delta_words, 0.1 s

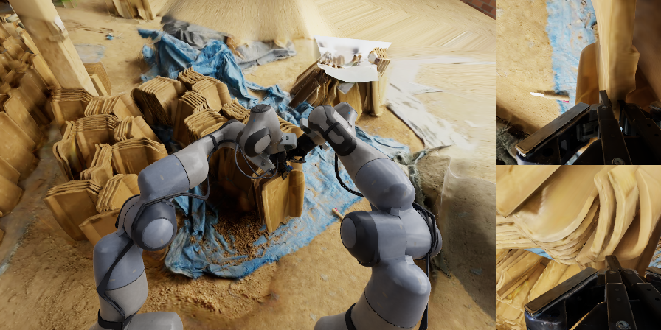R 153 781 706, -63 78 -4, 46 33 -83, 0. L 144 788 624, 30 95 -8, -58 25 78, 9. Camera 1113, -1 75 66, 100 1 0

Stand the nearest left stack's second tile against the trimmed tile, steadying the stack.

R left 7 down 26 away 6 tipaway 0 L left 4 down 2 away 9 tipaway 2 tipright 2 close 8
